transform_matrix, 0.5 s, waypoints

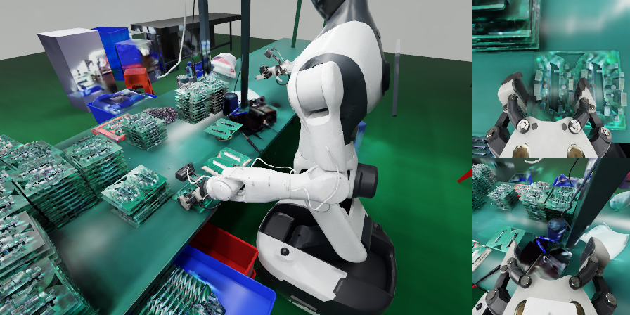R 455 -337 278, 92 27 -29, 27 -96 -1, 120. L 362 428 21, 77 3 -63, 0 -100 -4, 94. Camera -118 861 703, 40 -67 -62, -86 -51 0
right matrix: 0.284 0.274 0.919 0.455 0.067 -0.962 0.265 -0.337 0.956 -0.013 -0.292 0.278; gripper: 0.120
left matrix: 0.633 -0.001 0.774 0.362 -0.033 -0.999 0.026 0.428 0.773 -0.042 -0.633 0.021; gripper: 0.094

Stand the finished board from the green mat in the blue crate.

left matrix: 0.635 0.001 0.772 0.361 -0.031 -0.999 0.027 0.429 0.771 -0.042 -0.635 0.015
